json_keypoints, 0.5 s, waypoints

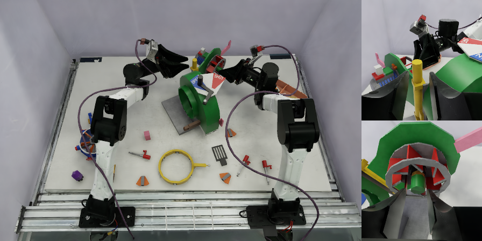R 542 -149 171, 67 74 0, 63 -56 -54, 33. L 508 15 265, 9 -94 33, -99 -10 -1, 31. Camera -165 18 971, 51 2 -86, -1 -100 -2
{"right": {"points": [461.6, -238.6, 170.5, 525.3, -134.6, 185.4, 558.5, -164.2, 156.8]}, "left": {"points": [496.3, 127.6, 224.6, 482.1, 12.4, 264.4, 533.2, 17.7, 264.8]}}

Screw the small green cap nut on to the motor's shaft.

{"right": {"points": [468.1, -232.7, 165.6, 532.0, -128.8, 179.7, 564.3, -157.9, 151.2]}, "left": {"points": [496.3, 127.5, 224.6, 481.9, 12.3, 264.4, 533.3, 17.6, 264.7]}}
